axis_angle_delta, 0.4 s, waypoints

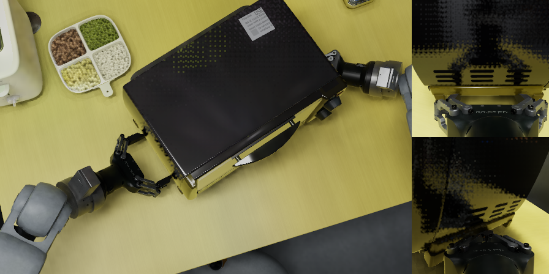R 569 -122 26, 23 91 -33, 94 -13 31, 0. L 352 136 32, 51 -67 -54, -80 -60 -1, 101. Camera 148 35 1146, 21 1 -98, 6 -100 0

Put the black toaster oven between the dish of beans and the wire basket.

right position: 1.4 0.0 1.7; rotation: 0.62 -0.46 -0.64 3.4
left position: 2.3 -0.9 0.5; rotation: -0.40 -0.11 -0.91 2.7; gripper: 10.1
